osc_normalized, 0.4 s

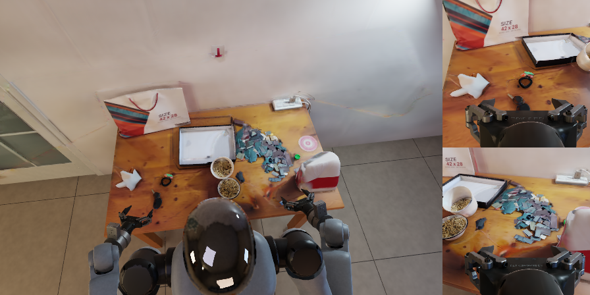R 290 -344 152, 77 21 -61, 25 -97 -2, 102. L 299 336 162, 77 -24 -59, -28 -96 3, 102. Camera -86 -8 1303, 49 -3 -87, -11 -99 -3

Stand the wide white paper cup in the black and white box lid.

[0.155, 0.169, 0.009, 0.003, -0.154, 0.134, 0.01, 0.000, 0.000, 0.000, 0.000, 0.000, 0.000, -1.00]
